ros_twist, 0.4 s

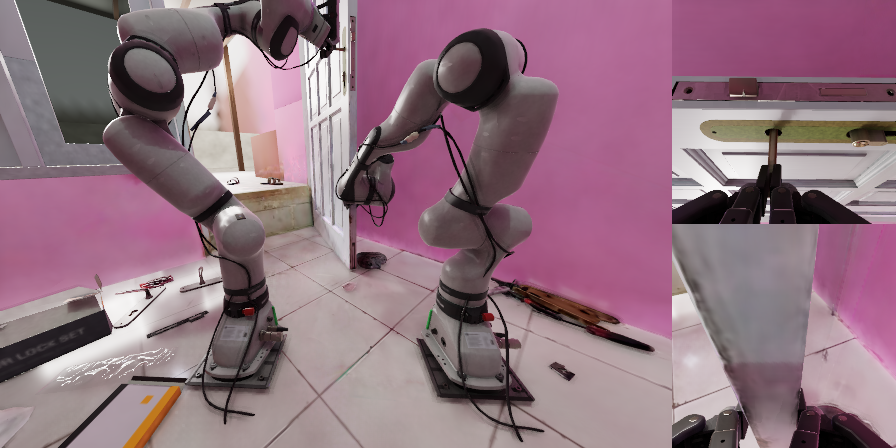R 464 -7 324, 73 29 -62, 37 -93 0, 39. L 452 64 948, 93 -37 -1, -1 0 -100, 7. Camera -532 -1 537, 96 7 -28, 6 -100 -2

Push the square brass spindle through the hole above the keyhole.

right_twist: {linear: {x: 0.000, y: 0.000, z: 0.000}, angular: {x: 0.00, y: 0.00, z: 0.00}}
right_gripper: {position: 0.000}
left_twist: {linear: {x: 0.014, y: -0.030, z: 0.001}, angular: {x: 0.00, y: 0.00, z: 0.00}}
left_gripper: {position: 0.000}
